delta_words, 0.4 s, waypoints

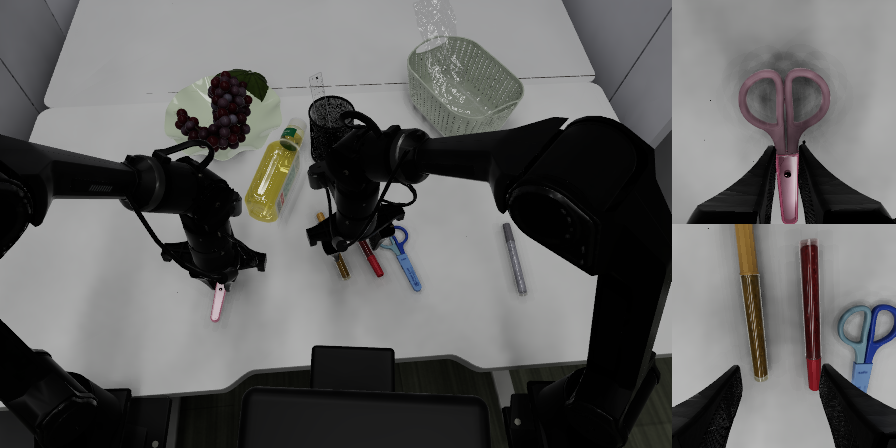R 35 642 365, 1 100 2, 95 -1 32, 57. L -170 657 312, -6 100 -7, 100 5 -9, 17. Camera 697, 1 84 54, 100 -1 0

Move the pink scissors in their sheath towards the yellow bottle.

R left 21 up 6 near 19 tipnear 1 open 1 L left 21 up 5 away 25 tipaway 2 ccw 3 tipright 2 close 17
